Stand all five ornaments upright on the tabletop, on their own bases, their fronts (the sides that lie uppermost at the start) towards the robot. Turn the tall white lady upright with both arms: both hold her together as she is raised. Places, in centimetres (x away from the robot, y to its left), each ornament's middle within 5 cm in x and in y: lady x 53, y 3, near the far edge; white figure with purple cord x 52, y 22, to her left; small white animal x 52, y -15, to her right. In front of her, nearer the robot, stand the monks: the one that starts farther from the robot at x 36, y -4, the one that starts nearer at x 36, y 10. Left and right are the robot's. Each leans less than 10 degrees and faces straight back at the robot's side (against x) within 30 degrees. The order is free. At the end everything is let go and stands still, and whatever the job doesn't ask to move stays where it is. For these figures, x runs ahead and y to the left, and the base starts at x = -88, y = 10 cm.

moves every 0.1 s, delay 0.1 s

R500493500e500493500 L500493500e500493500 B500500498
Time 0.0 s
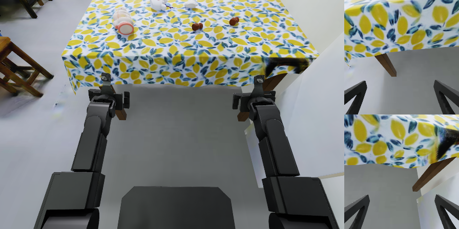C560 R578628348513551585598482495099e580606230 L438629350490553584599514502099e432606232

R500486500e500486500 L501486501e500486501
R500480500e500479500 L501479501e500479501
R500474500e500473500 L501473501e500473501
R500470499e500469500 L501469500e500469500
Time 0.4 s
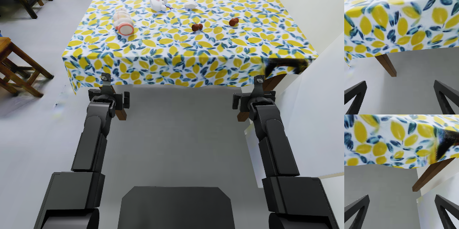C560 R578627348513551585598482495099e580606230 L438629350490553584599514502099e432606232

R500465499e500465500 L501465500e500465500
R501461500e500461500 L501461501e500461501
R501458501e500457500 L501457502e500457501
R501459501e500453500 L502456502e501453500
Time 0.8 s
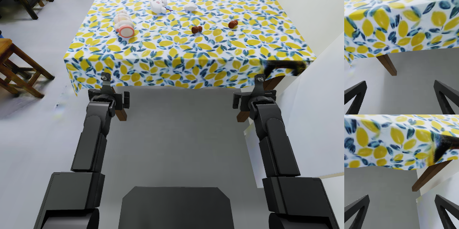C561 R579627348514552584598483494099e579607230 L438629351491555583599514501099e431608234

R501458501e500449499 L501456502e502450500
R502458501e499446499 L501456502e502446500
R502457501e497442499 L500455502e503442500
R502456502e496438499 L501455503e504438500
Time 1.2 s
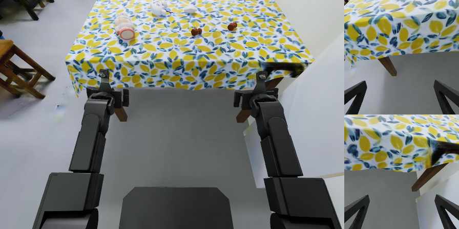C560 R578623349513552584598483496099e583606231 L438625350489555583599514504099e433607233

R502456502e496435499 L501454503e505435500
R502462503e494438499 L502461504e507438500
R502469503e493441498 L502467504e508441499
R502468502e492438498 L501466504e508437499
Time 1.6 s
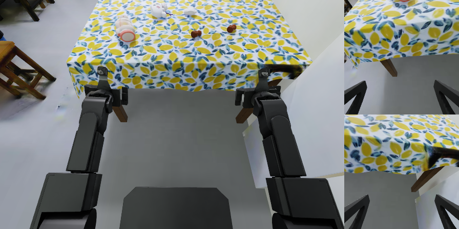C559 R579620350513552585598483495099e583605233 L439621352490554583599514503099e432606236

R502471502e492441498 L501470503e508441499
R502467502e492437498 L501466503e508437499
R502470502e492440498 L501469503e508439499
R502466502e492436498 L501465503e508436499
